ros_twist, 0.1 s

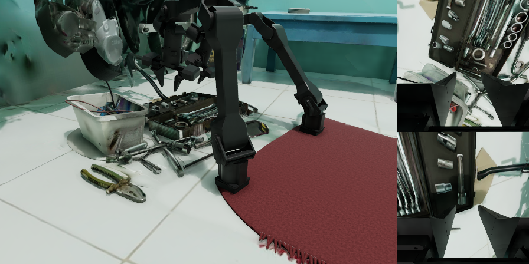R 525 -173 122, 38 3 -92, 92 0 38, 45. L 368 114 169, 27 -8 -96, -90 -37 -22, 47. Camera -348 712 409, 64 -66 -40, -72 -70 0

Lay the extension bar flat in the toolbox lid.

finished: true
